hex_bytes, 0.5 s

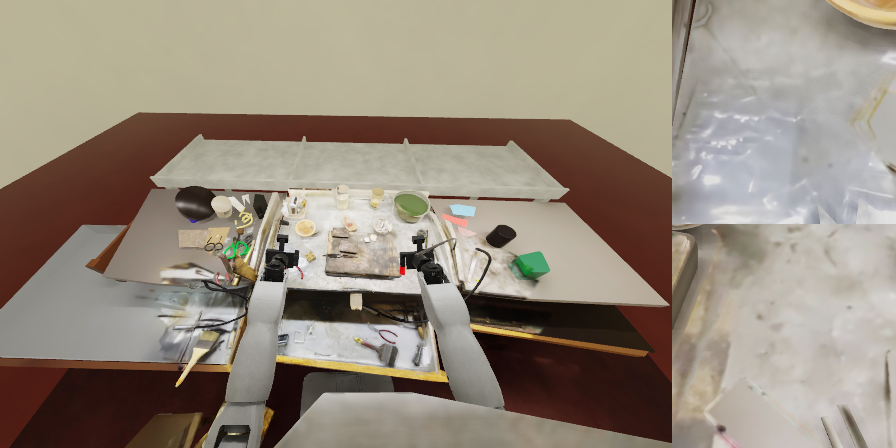R 336 732 431, 6 62 78, 99 -14 3, 89. L -233 734 437, -10 63 77, 99 16 0, 89. Base. Camera 1114, 0 77 63, 100 0 0

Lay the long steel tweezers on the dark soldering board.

80080080080080080001D80080080080080080002F871807800
